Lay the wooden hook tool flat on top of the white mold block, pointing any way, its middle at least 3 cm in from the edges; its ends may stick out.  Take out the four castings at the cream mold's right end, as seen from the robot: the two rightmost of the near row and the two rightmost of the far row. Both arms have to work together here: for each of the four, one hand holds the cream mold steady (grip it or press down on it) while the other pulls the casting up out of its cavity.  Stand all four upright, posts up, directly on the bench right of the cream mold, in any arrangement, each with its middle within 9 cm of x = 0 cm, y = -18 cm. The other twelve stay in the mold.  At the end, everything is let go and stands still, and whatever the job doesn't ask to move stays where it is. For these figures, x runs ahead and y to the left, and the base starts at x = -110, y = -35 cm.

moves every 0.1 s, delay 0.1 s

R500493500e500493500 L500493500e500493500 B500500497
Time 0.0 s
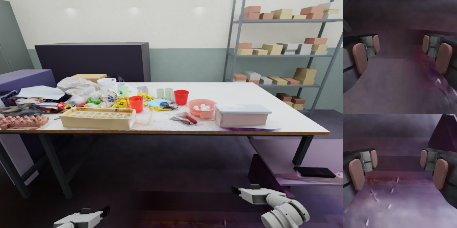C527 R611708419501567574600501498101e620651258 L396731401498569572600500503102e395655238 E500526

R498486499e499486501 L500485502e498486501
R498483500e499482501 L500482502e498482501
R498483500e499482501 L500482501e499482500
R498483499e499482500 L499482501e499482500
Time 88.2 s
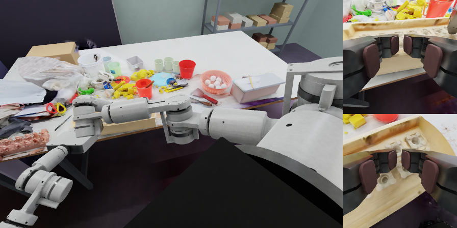C548 R446682419521577561595498469022e504596343 L396675393504548588600499496022e388630214 E458548

R500501500
R500502500
R500503500
R500502500
hold
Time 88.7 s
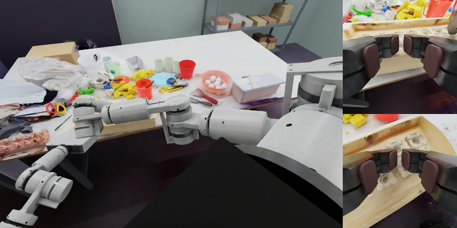C548 R445682419521576561595499469022e504596343 L396675393504548588600499496022e388630214 E458548

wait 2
R500498499500500500505
R500496499500500500505
R501497500
R500498500
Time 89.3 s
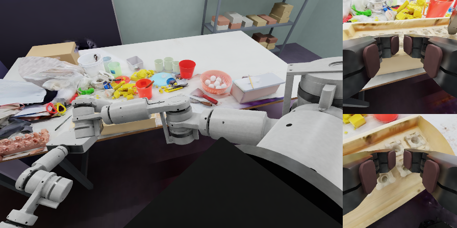C548 R446682418522576561595498468027e504596343 L396675393504548588600499496022e388630214 E458548

hold
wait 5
R499499501
R498499501
R498500501
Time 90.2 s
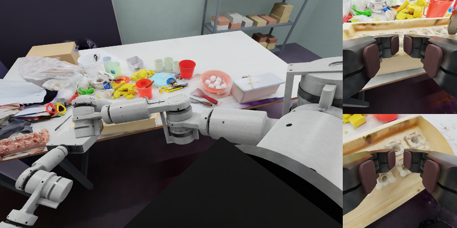C548 R446682418522577561595498468027e504596343 L396675393504548588600499496022e388630214 E458548

R498500501
R499501500
R500502500
R500502500
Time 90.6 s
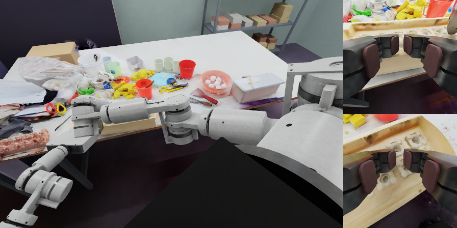C548 R445682419522577561595498468026e503595342 L396675393504548588600499496022e388630214 E458548

R500502500
hold
R500502500
R500503499
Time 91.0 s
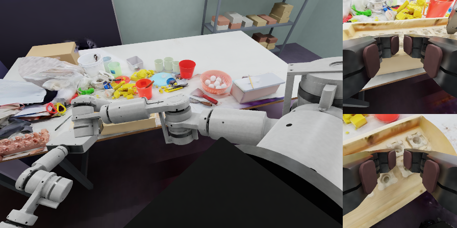C548 R445682419521576561595498469026e503595342 L396675393504548588600499496022e388630214 E458548

hold
hold
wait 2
R500499500499500497500
R500498500498500493500
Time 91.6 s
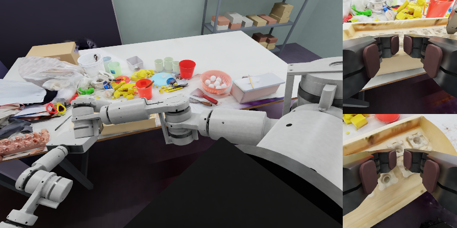C548 R445682419522576561595498469025e502595341 L396675393504548588600499496022e388630214 E458548

R500497499498500492500
R501495501499498495500
R499498503500498497500
Le495508500
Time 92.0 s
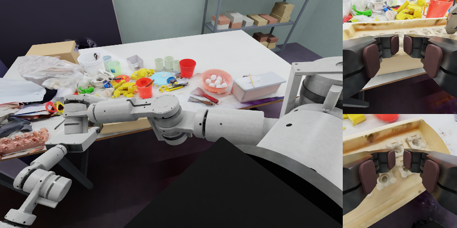C548 R445679419527576559595489471027e495587332 L396672393504547588600499496022e387630214 E458548

Le495508500
hold
hold
hold
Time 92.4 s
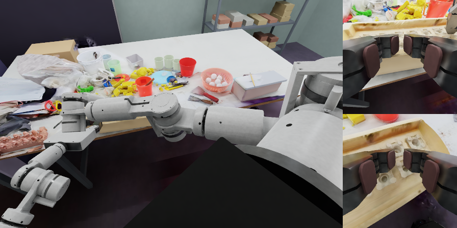C547 R448675423528576559595489470027e497584336 L398669397504547588600499496022e389628218 E458548

hold
hold
hold
R500498500
R500496500
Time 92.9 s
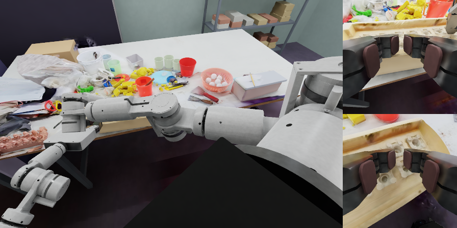C547 R448675423528576559595488470027e498584337 L398669397504547588600499496022e389628218 E458548

R500496499505500504500
R500498499509499507500
R501501501510497509500e535529541
R502502500511497508500e529533521
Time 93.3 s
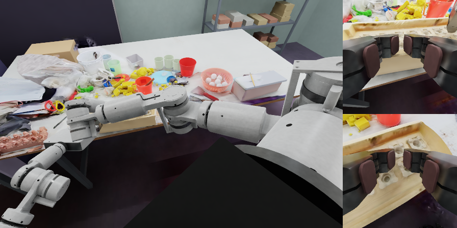C547 R447673422521571567596499471027e505588349 L398669397504547588600499496022e389628218 E458548

R503506498506499504500
R503506500502499501500
R501502501
Re501506497
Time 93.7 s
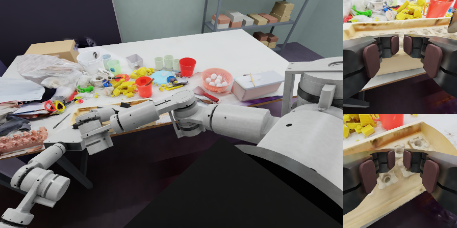C547 R448674422515567573596507473027e512596353 L398669397504547588600499496022e389628218 E458548

Re500505497
R502502498
hold
hold
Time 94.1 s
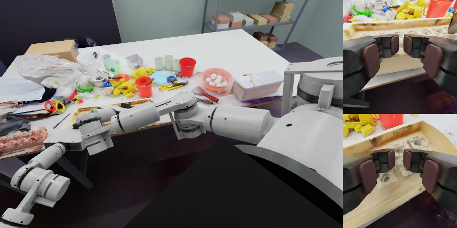C547 R448675422515567572596507473027e513598353 L398669397504547588600499496022e389628218 E458548

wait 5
R500502500
R501502500
R501502499
R500504499e501509494
R500503500e501510493
R501505498
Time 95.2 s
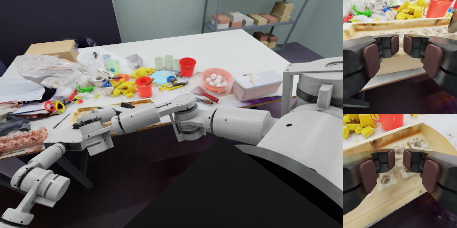C547 R448675422515567573596507473027e513599352 L398669397504547588600499496022e389628218 E458548

R500504499
R500502500
hold
hold
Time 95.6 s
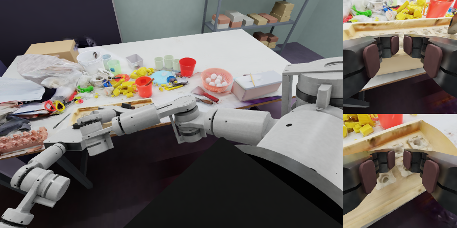C547 R449676422516567573596507473027e513600351 L398669397504547588600499496022e389628218 E458548

hold
R500502500
R500502500
R500502500500500500494
R500502501500500500493
hold
Re501506495
Re501506495
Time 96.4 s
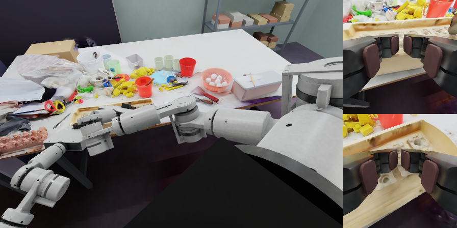C547 R448676423516567573596507473020e513601351 L398669397504547588600499496022e389628218 E458548

R501503499
hold
hold
hold
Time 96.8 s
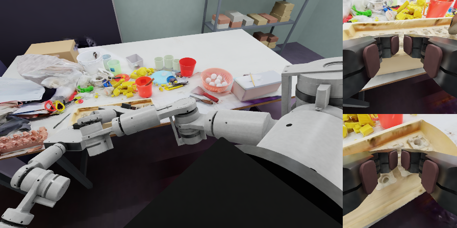C547 R448676423516566573596507473020e513602350 L398669397504547588600499496022e389628218 E458548

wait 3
R500501501
R500502502500500500494
R501502502500500500494
hold
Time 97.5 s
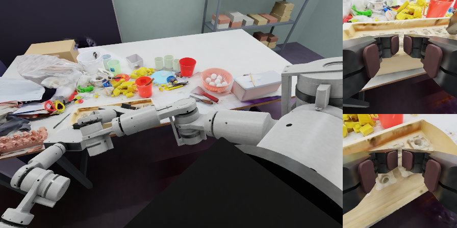C547 R449676423516567573596507473015e513602350 L398669397504547588600499496022e389628218 E458548

hold
hold
Re500505495
Re500505495
